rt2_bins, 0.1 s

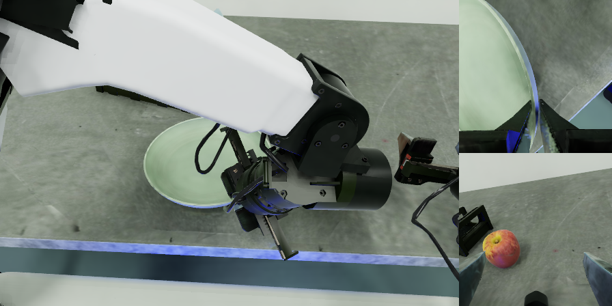R 237 -271 128, 96 13 -25, 8 -98 -20, 88. L 166 -3 73, 48 28 -83, -69 -46 -56, 5. Camera -150 2 474, 71 2 -70, 5 -100 2

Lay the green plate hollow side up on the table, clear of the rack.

0 128 128 128 128 128 128 0 128 129 126 130 128 129 255
